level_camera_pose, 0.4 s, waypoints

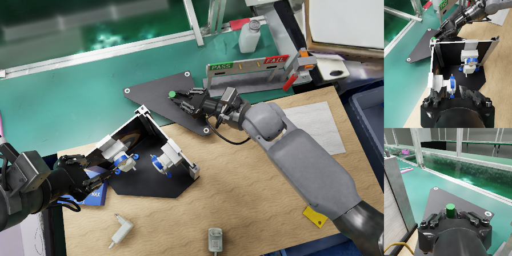R -63 692 313, -80 42 42, 46 -1 89, 20. L -194 565 80, 35 87 35, 66 4 -75, 30. Camera 768, 0 96 29, 100 0 0
R484673328420542542546499589020 L451641270535587535566504425030

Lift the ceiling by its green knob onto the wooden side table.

R485682329420542543547499588000
